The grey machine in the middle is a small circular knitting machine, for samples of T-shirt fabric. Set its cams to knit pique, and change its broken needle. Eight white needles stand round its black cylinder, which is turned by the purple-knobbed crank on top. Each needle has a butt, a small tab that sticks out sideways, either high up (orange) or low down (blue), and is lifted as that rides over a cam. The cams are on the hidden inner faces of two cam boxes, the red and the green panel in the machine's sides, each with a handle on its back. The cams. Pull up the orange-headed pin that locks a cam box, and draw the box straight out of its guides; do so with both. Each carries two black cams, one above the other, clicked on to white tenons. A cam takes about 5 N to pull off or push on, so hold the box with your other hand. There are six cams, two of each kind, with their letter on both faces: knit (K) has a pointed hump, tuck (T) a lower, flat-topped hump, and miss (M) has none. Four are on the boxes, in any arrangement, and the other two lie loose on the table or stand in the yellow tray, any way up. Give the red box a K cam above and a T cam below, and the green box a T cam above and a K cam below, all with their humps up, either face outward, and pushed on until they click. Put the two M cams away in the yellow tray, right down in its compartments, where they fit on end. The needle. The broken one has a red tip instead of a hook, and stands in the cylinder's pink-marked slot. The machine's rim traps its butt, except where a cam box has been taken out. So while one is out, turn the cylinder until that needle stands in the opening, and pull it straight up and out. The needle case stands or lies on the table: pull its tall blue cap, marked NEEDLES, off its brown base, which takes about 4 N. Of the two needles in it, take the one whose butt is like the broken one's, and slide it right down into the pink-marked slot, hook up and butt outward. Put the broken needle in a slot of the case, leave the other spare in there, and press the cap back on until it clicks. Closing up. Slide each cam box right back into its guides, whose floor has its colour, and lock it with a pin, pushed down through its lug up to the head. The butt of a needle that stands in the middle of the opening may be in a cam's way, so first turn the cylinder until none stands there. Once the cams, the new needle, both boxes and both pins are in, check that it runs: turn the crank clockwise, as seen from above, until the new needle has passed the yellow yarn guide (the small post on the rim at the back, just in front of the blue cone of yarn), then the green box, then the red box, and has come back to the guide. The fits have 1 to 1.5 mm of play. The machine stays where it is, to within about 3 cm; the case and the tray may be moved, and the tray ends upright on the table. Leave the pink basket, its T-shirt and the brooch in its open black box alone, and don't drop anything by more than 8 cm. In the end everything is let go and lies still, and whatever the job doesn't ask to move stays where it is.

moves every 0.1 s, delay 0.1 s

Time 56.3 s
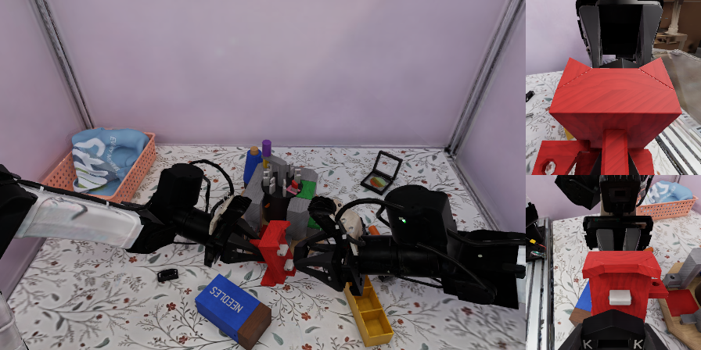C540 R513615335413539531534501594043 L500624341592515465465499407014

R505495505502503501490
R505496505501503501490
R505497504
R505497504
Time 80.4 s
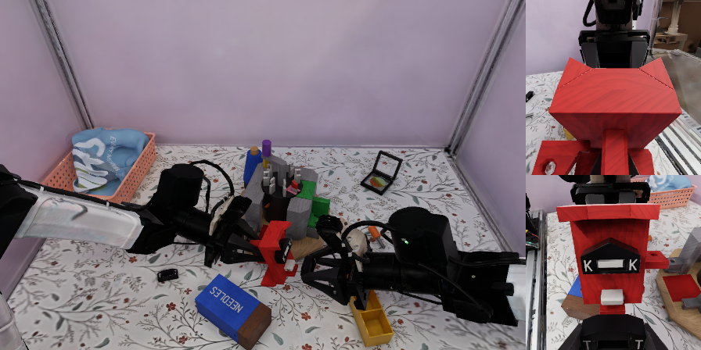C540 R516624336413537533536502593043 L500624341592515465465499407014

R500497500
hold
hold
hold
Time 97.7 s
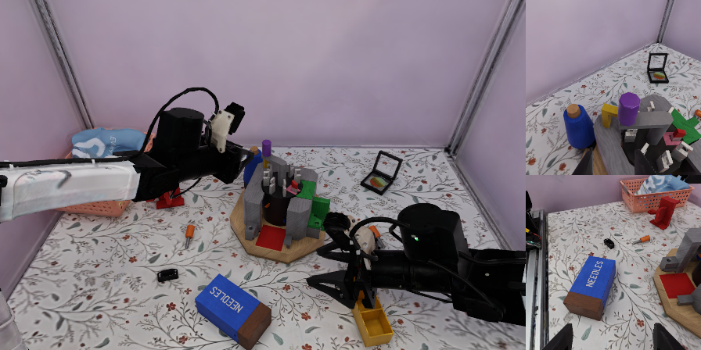C540 R519622335414539533536502593061 L490612399563536569574499433033

L507489496502504500500
L507489496502504500500
L506490497501504500500
L504492497501503500500
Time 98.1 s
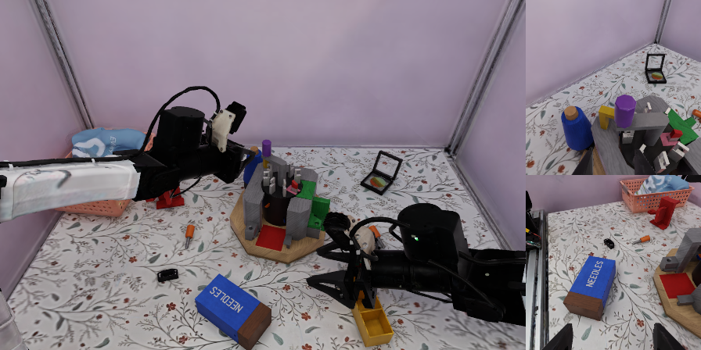C540 R519622335414539533536502593061 L491610399565535568572499431033

L502496498
hold
hold
hold
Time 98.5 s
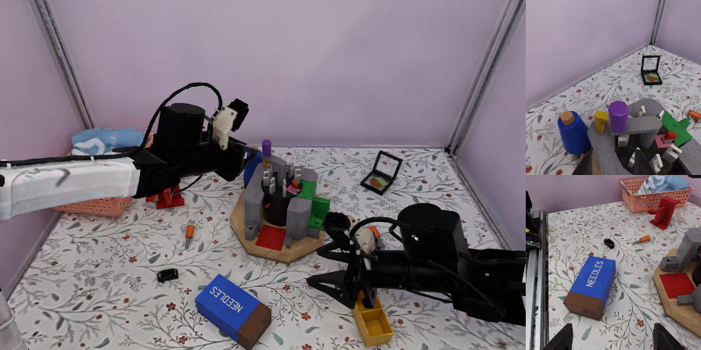C540 R519622335414539533536502593061 L492609399566535566571500430033

hold
hold
hold
L508502507500499500517
L516504513500499499517
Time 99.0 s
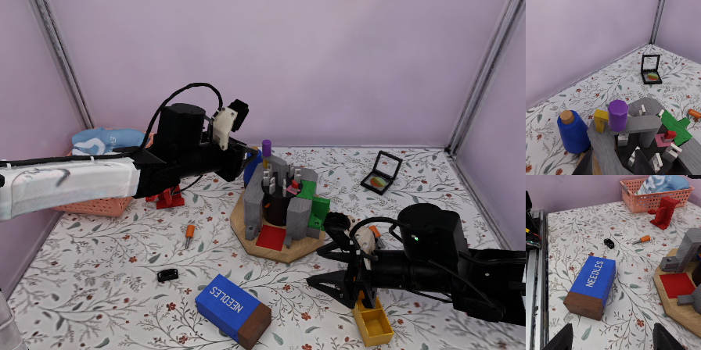C540 R519622335414539533536502593061 L492609398566535566571500429037

L522508518500499500510
L522517521
L519522521
L516520521
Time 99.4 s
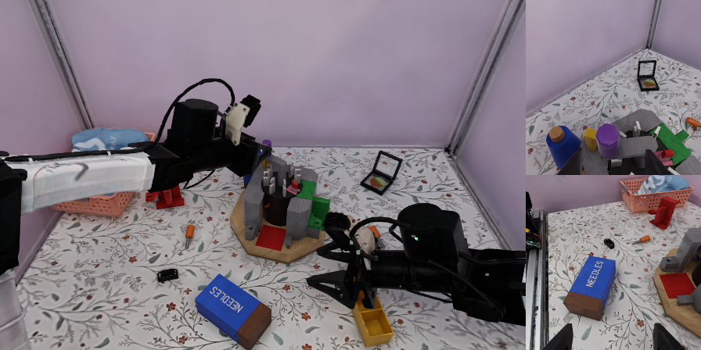C540 R519622335414539533536502593061 L499610403568535565569500428050

L510513516
L505509511
L500507506
L499506506
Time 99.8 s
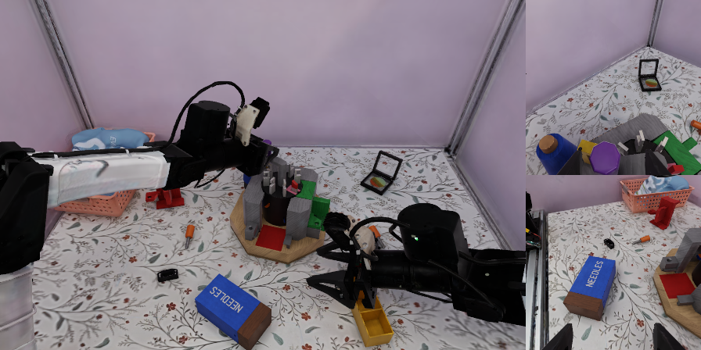C540 R519622335414539533536502593061 L502612405568535565569500428050

L499506506
L499506505
L500506505
L500506504
L500503503
